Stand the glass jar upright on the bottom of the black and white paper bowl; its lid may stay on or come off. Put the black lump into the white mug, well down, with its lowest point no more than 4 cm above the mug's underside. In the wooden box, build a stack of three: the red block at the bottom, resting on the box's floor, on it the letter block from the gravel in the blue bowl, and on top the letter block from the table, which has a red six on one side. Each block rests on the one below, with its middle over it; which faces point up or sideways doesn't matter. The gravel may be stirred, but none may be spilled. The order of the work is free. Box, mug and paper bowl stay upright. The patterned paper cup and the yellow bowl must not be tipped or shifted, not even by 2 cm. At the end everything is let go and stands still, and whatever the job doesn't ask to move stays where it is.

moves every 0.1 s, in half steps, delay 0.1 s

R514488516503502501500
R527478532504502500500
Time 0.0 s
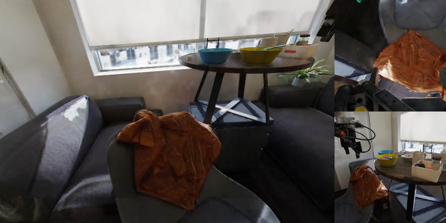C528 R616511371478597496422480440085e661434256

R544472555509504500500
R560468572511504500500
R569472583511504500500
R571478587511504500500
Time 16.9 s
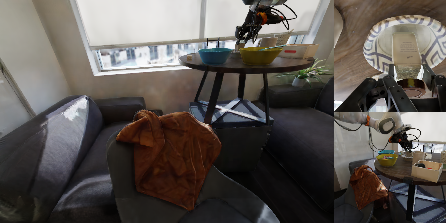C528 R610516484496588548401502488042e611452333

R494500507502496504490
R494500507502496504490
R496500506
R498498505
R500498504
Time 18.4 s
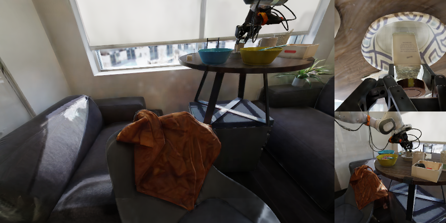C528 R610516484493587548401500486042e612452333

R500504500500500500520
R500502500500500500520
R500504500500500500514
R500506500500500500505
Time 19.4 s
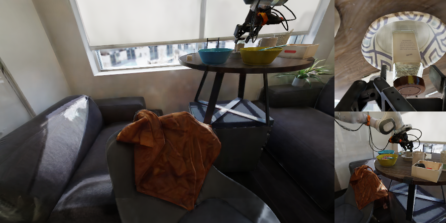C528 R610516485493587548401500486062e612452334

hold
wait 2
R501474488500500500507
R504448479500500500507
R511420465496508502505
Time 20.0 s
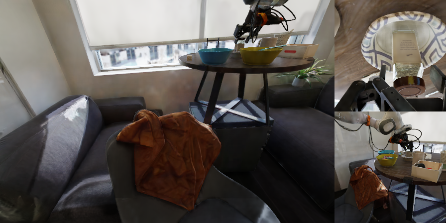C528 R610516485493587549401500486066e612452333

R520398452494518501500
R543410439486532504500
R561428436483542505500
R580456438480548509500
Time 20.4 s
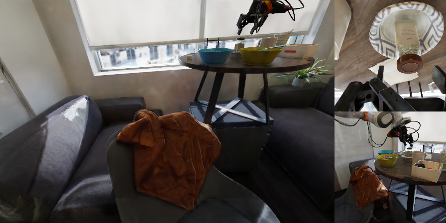C528 R613503482496587549400499493069e614448330

R592476442479552507500
R598490444479554507500
R597496446479554507500
R595498447479554507500
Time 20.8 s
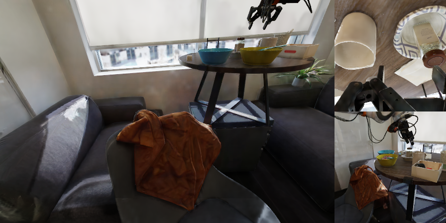C528 R626499476502590543402494516069e616445327

R596500449479556507500
R597502453479556507500
R599504456478556505500
R600506460480556504500
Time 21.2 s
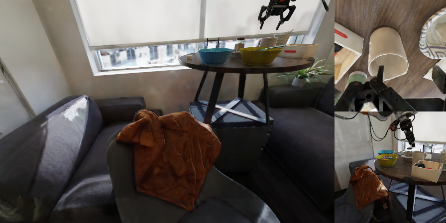C528 R641501470506594533410491543069e618445328

R600508464479556503500
R599512467481558502500
R598514470480558500500
R594520471479558503500
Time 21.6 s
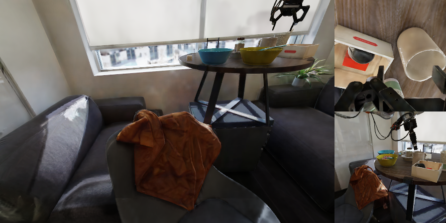C528 R654503465509596525422491562069e621447331

R585522475481554502500
R562514481485542500500
R550516484487538499500
R537514486487534501500
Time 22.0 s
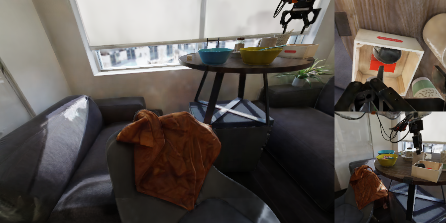C528 R666508462511598516437494577069e623450336

R533514485487534501500
R531512486489530500500
R523506488491524500500
R515506489491520500500
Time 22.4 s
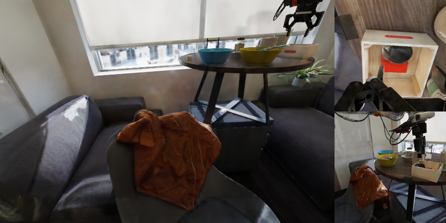C528 R671511461511599511447496584069e625453339

R507504490491518500500
R505506491491518500500
R505508491493518499500
R505508491493518499500
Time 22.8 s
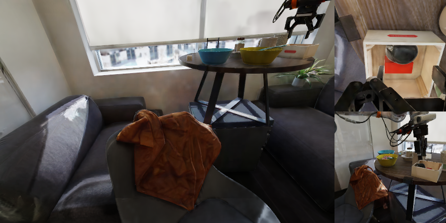C528 R673514461511599509451498587069e625455341

R504506489494516501500
R502500490494514501500
R500494491494512501500
R498490490496510500500
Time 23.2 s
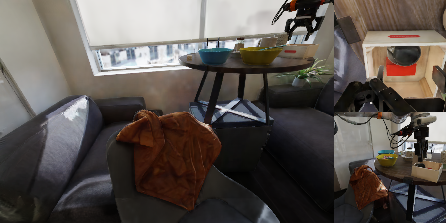C528 R674516461511599508454498589069e625456342

R496490491496510500500
R496490491496510500500
R496490491496510500500
R499490492495508498500
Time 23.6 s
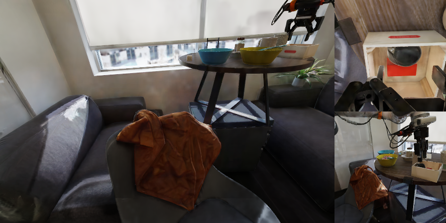C528 R673516460511599507456499590069e626456342

R502492495497504497500
R505496498
R508500499
R507502497
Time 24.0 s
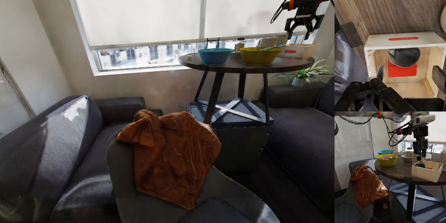C528 R673515460511599506458499591069e626456342

R505500498
hold
hold
hold
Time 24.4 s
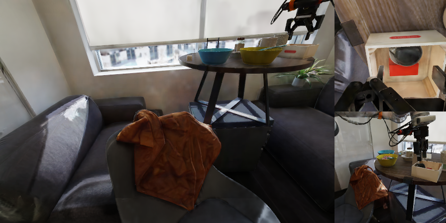C528 R674515460512599505458500591069e626457343

hold
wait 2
R496518502502500495500
R493532503504500489500
R492540506508500488500
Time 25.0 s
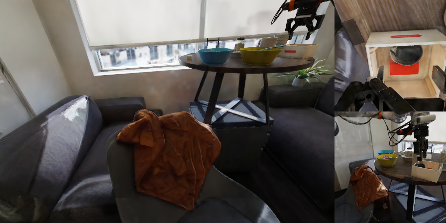C528 R674515460513599505458501591069e625457343

R493546505509500490500
R497544503506500493500
R503538501
R507530501
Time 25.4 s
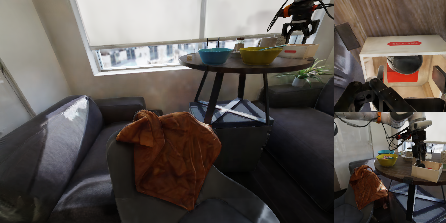C528 R672520460517598506457502590069e622457342

R507522501
R503522503506500499500
R502524504506500499500
R499526503
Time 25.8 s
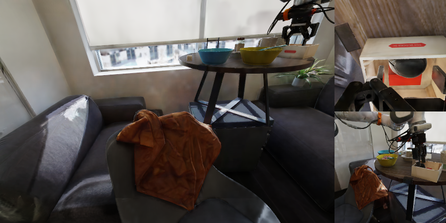C528 R673523460518598506458503591069e621457342

R497522503
R497516503
R498512505
R498510505
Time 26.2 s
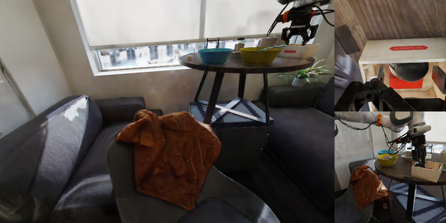C528 R673525460518598506458503591069e620457342

R500508504
R500510504
R497508503
R496504500
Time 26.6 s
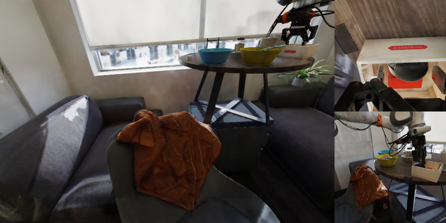C528 R674526460519598507458502591069e620457342

R496500500
R495498498
R497496497
R497494497
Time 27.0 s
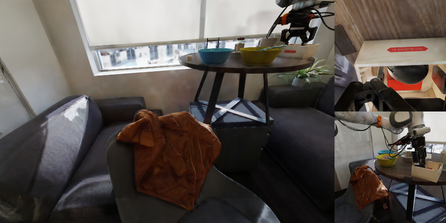C528 R673527461519598508457501590069e620457341

R497496499
R497498499
hold
hold
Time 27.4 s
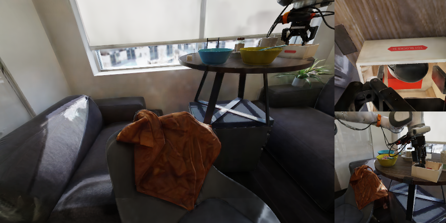C528 R673526460519598508458500591069e620456341

hold
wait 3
R500500500500500500460
R500500500500500500460
R500500500500500500460
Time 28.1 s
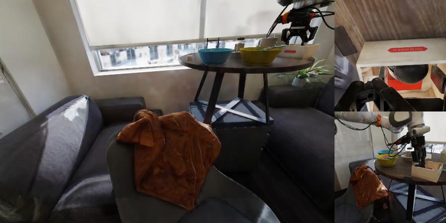C528 R673526460518598508458500591061e620456341

R500500500500500500460
R500502500500500500460
R500502500500500500460
R500502500500500500460
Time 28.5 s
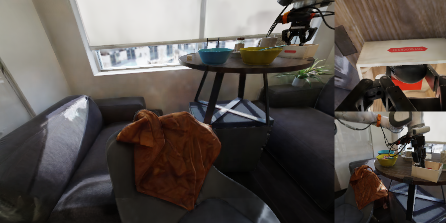C528 R673526460518598508458500591049e620456341

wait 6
R500500500
hold
R503474503
R506448504
R510412507500498500490
R513382505498496501490
R510378507497480499490
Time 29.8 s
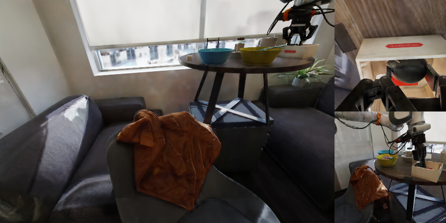C528 R673521461517598510457499590049e621456341

R505388507497464497490
R490408513498452495490
R479426516498446495490
R467440519497444493490
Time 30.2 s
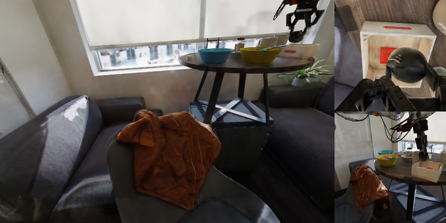C528 R672507464515598514444496583049e625453340

R461446521495442493490
R458452523495442493490
R457456526497442493490
R457460526497442493490
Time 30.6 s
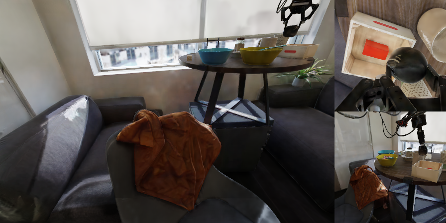C528 R664500469511597520422496562049e627453339

R455466527497442493490
R450470526497442493490
R453476527498444495490
R468484521498458495490
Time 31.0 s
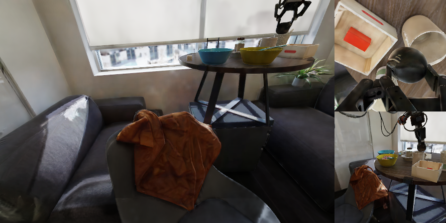C528 R656496473507597524408497538049e628453340

R473490518498462495490
R478496519496466495490
R478500519496466495490
R482502519498470495490
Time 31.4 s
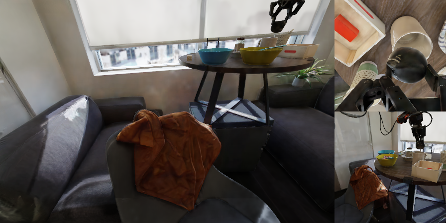C528 R650495475503597525403497522049e628454341

R494504516498478495490
R497508512498482495490
R499512512498484495490
R498514514498482495490
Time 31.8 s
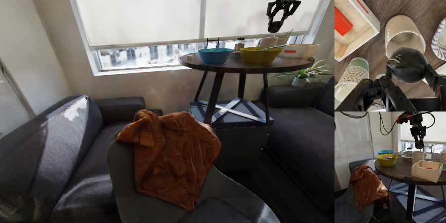C528 R648495476502597525401498514049e629455342

R498516514498482495490
R498516516498484496490
R502512514498488496490
R506508515500490496490
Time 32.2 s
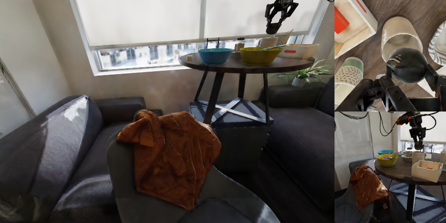C528 R646497477500597525400498508049e629456342

R508504514500494496490
R510502513500494496490
R510502513500496496490
R510502513500496496490
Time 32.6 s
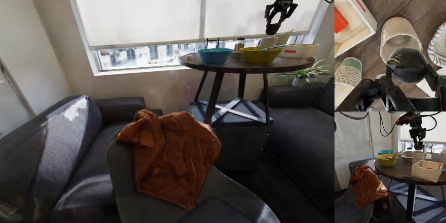C528 R646497477500597525400498507049e629456343

R507502512
R504502509
hold
hold
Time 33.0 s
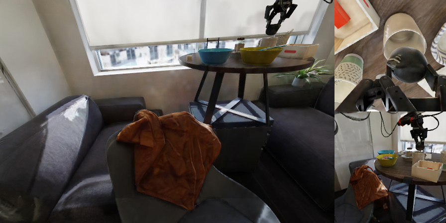C528 R647498479501597525400500505049e629458344

R498498495
R499496494
R501498493
R502498495
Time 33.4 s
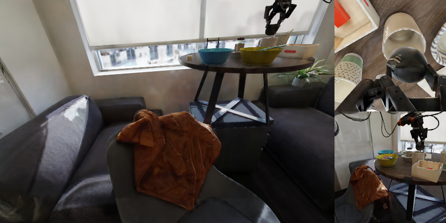C528 R647498479502597525400500505049e629459345

R502500495
R500500496
R500500496
R500500496
R498520496
R496536495
R494544496
R494544501
